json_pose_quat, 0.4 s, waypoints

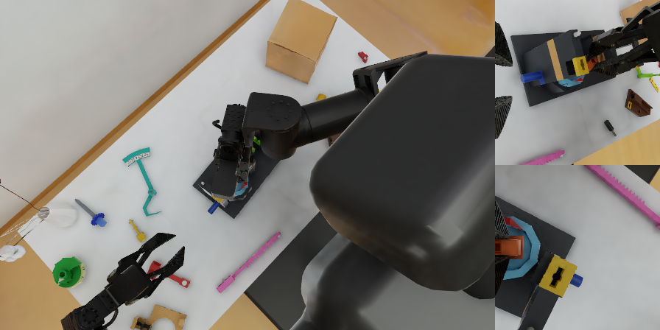R 272 43 148, -14 21 -97, 82 57 0, 16. L 243 251 217, 1 -74 -68, -99 10 -13, 31. Camera 140 119 1049, 14 -14 -98, -70 -71 0
{"right": {"position": [0.272, 0.043, 0.148], "rotation": [0.112, -0.462, -0.878, -0.060], "gripper": 0.016}, "left": {"position": [0.243, 0.251, 0.217], "rotation": [0.255, 0.593, -0.698, 0.311], "gripper": 0.031}}

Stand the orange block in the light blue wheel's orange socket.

{"right": {"position": [0.272, 0.042, 0.144], "gripper": 0.001}, "left": {"rotation": [0.255, 0.593, -0.698, 0.310]}}
